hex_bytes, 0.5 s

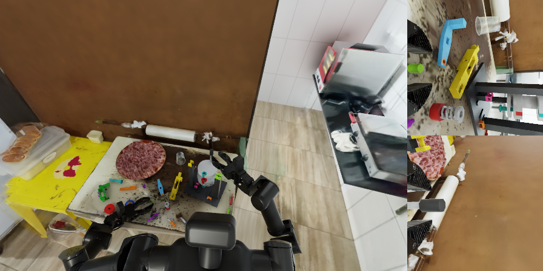R 86 873 654, -55 18 82, 83 1 56, 40. L -315 1174 516, 76 26 60, 62 0 -78, 41. Camera 1207, 1 73 68, 100 -2 0

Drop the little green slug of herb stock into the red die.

8008008008008008009F87D47F98418008008009D2
